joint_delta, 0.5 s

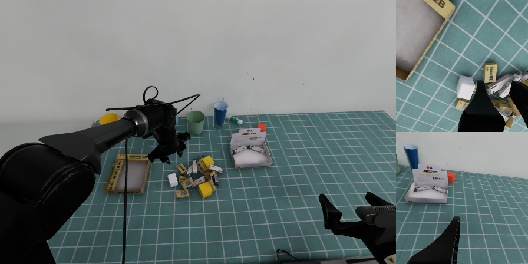R joints -5 1 0 -1 23 -7, 177 -318 177, 93 -10 -35, -5 -99 15, 100. L joints -26 112 -85 1 60 -61, 369 119 88, 10 -7 -99, 55 -82 11, 38. Camera 25 49 603, 66 -3 -75, -3 -100 1

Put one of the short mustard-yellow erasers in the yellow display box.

L478578422509555449499
